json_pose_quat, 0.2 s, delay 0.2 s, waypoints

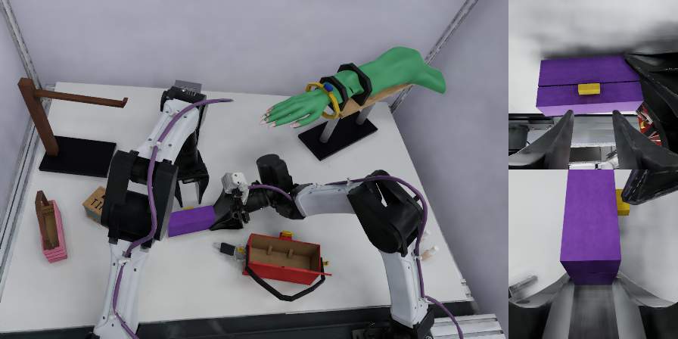R 315 103 22, -19 94 -26, 98 20 -1, 36. L 340 162 88, -16 -8 -98, 19 -98 5, 39. Camera -118 200 859, 56 -21 -80, -11 -98 18
{"right": {"position": [0.315, 0.103, 0.022], "rotation": [0.472, -0.505, -0.613, -0.381], "gripper": 0.036}, "left": {"position": [0.340, 0.162, 0.088], "rotation": [0.031, 0.992, 0.095, -0.082], "gripper": 0.039}}

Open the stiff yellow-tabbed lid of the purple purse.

{"right": {"position": [0.316, 0.103, 0.023], "rotation": [0.472, -0.504, -0.616, -0.380], "gripper": 0.000}, "left": {"position": [0.343, 0.163, 0.087], "rotation": [0.012, 0.991, 0.107, -0.077]}}
